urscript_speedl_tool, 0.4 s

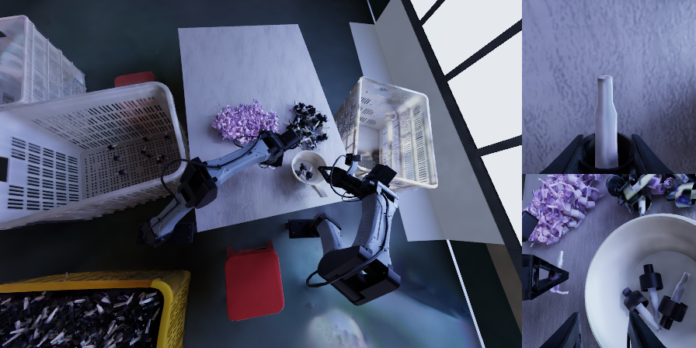R 310 592 206, -51 57 65, 78 62 7, 31. L 106 688 273, 11 98 18, 98 -8 -17, 29. Camera 745, 9 95 29, 100 -9 0

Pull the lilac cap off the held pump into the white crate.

speedl(in_tool([0.000, 0.000, 0.000, 0.00, 0.00, 0.00]), a=5) # right
rq_move(173) # right
speedl(in_tool([0.011, 0.093, -0.032, -0.37, 0.06, -0.60]), a=5) # left
rq_move(255) # left
